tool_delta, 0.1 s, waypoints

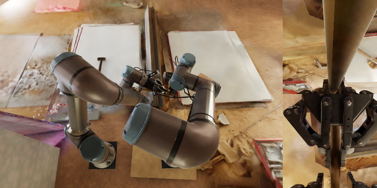R 177 847 513, -15 99 -1, 13 3 99, 42. L 139 853 518, 80 59 -11, 14 0 99, 19. Camera 1069, -2 86 51, 100 2 0

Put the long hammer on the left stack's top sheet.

R436502438500500500500 L509507489499500498481
